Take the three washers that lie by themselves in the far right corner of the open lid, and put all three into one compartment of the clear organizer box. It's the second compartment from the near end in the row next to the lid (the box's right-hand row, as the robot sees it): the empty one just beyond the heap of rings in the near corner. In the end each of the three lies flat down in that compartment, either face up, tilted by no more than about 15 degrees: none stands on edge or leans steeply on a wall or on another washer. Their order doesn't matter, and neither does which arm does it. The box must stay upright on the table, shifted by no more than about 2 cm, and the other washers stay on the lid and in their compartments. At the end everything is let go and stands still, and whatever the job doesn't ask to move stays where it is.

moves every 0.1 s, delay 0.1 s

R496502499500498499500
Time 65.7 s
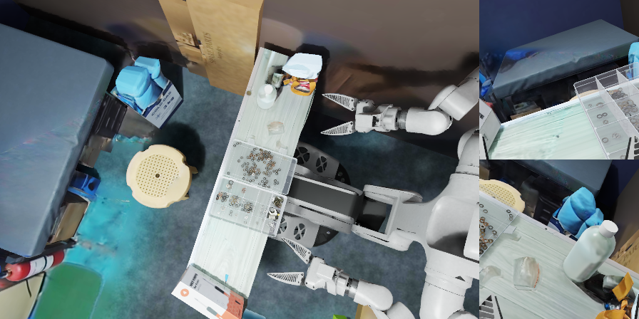C584 R569768316426563523497463593119e694735334 L527780193412537530542530586119e645717099

R491503498500496497500
R484505497501494495500e480473520
R479508494501492494500e473468522
R473512493502489492500
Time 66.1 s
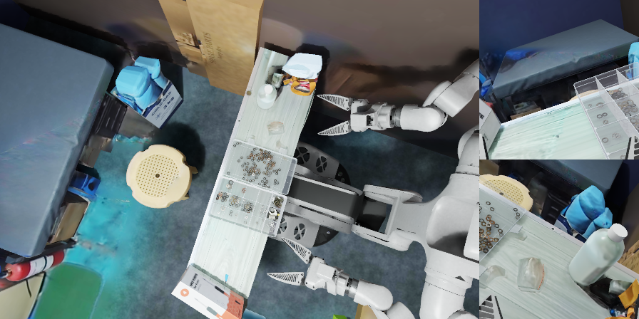C584 R566769315427566519492464593119e690731338 L527780193412537530542530586119e645717099

R468513493502487490500
R461514492503484488500
R457514493502481491500
R466496501504490495500
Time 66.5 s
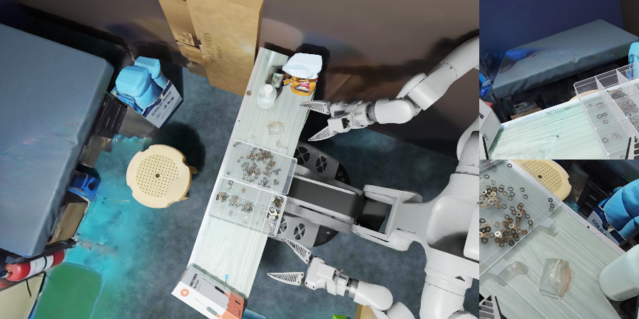C584 R554779310437578504466468588119e672720347 L527780193412537530542530586119e645717099

R456493500504489494500e411527513
R444497495505483489500e394511513
R428501487505476486500e377496510
R414502480506469482500e363478506
